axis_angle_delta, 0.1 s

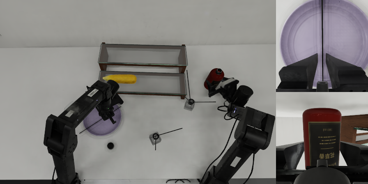R 509 -399 66, 89 41 -19, -42 91 0, 69. L 318 177 31, -10 14 -98, 82 57 0, 15. Camera -10 -7 906, 47 1 -88, -1 -100 -2

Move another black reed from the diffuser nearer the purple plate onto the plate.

right position: 0.0 0.0 0.0; gripper: 2.8
left position: -0.2 -0.2 2.1; rotation: -0.77 -0.60 -0.23 2.3; gripper: 2.4
